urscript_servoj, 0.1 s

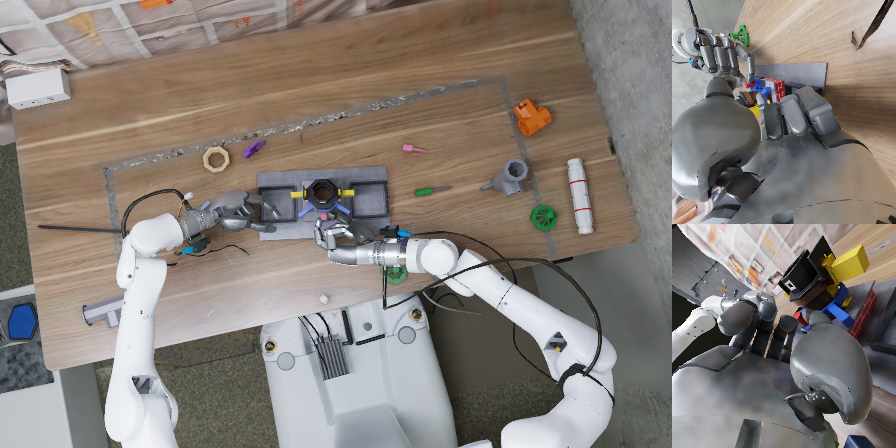R joints -36 -51 -53 -100 -156 -8 -28, 521 -1 87, 92 39 -8, 39 -92 1, 13, tips -43 -148 235, -43 -169 235, -11 -127 172, 11 -127 167, 23 -134 139. L joints 17 42 44 -66 -24 3 -57, 524 114 124, -63 -69 -36, 67 -25 -70, 36, tips -74 142 220, -74 189 222, -32 148 127, -13 151 125, 2 166 111. Camera 290 20 1384, 16 -3 -99, -21 -98 0
servoj([-0.6238, -0.8824, -0.9186, -1.7510, -2.7280, -0.1387, -0.4905]) # right
rq_move(222) # right
set_thumb([-0.043, -0.148, 0.235]) # right
set_index([-0.043, -0.169, 0.235]) # right
set_middle([-0.011, -0.127, 0.172]) # right
set_ring([0.011, -0.127, 0.167]) # right
set_little([0.023, -0.134, 0.139]) # right
servoj([0.3021, 0.7352, 0.7676, -1.1592, -0.4138, 0.0499, -0.9869]) # left
rq_move(158) # left
set_thumb([-0.074, 0.142, 0.220]) # left
set_index([-0.074, 0.189, 0.222]) # left
set_middle([-0.032, 0.148, 0.127]) # left
set_ring([-0.013, 0.151, 0.125]) # left
set_little([0.002, 0.166, 0.111]) # left

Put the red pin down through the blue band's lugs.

servoj([-0.6239, -0.8815, -0.9207, -1.7545, -2.7289, -0.1366, -0.4867]) # right
rq_move(193) # right
set_thumb([-0.045, -0.146, 0.236]) # right
set_index([-0.043, -0.170, 0.235]) # right
rq_move(154) # left
set_index([-0.073, 0.188, 0.222]) # left
